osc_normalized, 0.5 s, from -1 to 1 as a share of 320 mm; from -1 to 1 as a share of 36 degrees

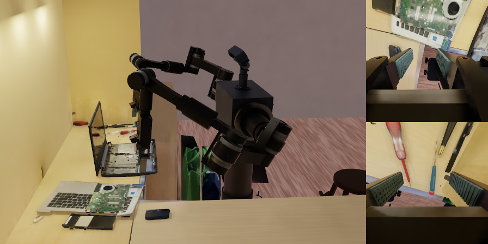R 521 -457 47, 11 -19 -98, 30 -93 21, 84. L 531 325 149, 9 0 -100, 8 -100 1, 47. Base. Camera 578 1723 832, -14 -93 -34, -99 15 0

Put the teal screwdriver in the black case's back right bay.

[-0.001, -0.017, 0.000, 0.009, 0.007, -0.065, 0.39, 0.000, 0.000, 0.000, 0.000, 0.000, 0.000, -0.13, 0.000, 0.000, 0.000]
